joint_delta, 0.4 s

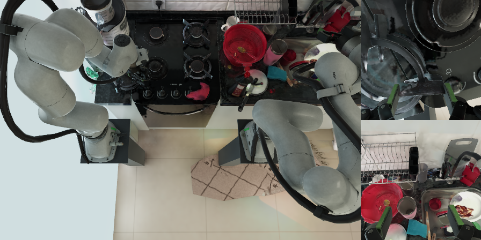R joints -7 -70 -42 -173 -11 158 -32, 352 -612 439, 84 0 -55, 0 -100 -1, 90. L joints -9 6 -16 -163 11 169 -12, 318 244 72, 0 0 -100, -36 -93 -1, 74. Camera -249 9 1227, 27 -1 -96, 0 -100 1

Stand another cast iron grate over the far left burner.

R500500500500500500500501 L511434462511392427591459
